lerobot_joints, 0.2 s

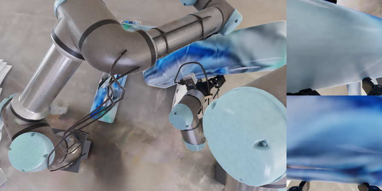R joints 124 -53 143 -217 -144 170, 405 -204 249, 75 -47 -47, 5 -67 74, 88. L joints 43 -33 49 -87 -123 -20, 508 -178 249, -58 -18 -79, 23 90 -38, 87. Camera 80 34 937, 27 6 -96, 15 -99 -2
{"right_j1.pos": 124.2, "right_j2.pos": -53.1, "right_j3.pos": 142.6, "right_j4.pos": -216.9, "right_j5.pos": -144.0, "right_j6.pos": 169.6, "right_grip.pos": 100, "left_j1.pos": 43.3, "left_j2.pos": -33.4, "left_j3.pos": 49.2, "left_j4.pos": -87.2, "left_j5.pos": -123.4, "left_j6.pos": -20.1, "left_grip.pos": 99}

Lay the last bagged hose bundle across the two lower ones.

{"right_j1.pos": 124.3, "right_j2.pos": -53.1, "right_j3.pos": 142.6, "right_j4.pos": -216.7, "right_j5.pos": -144.1, "right_j6.pos": 169.8, "right_grip.pos": 100, "left_j1.pos": 43.3, "left_j2.pos": -33.4, "left_j3.pos": 49.0, "left_j4.pos": -87.0, "left_j5.pos": -123.3, "left_j6.pos": -20.2, "left_grip.pos": 100}
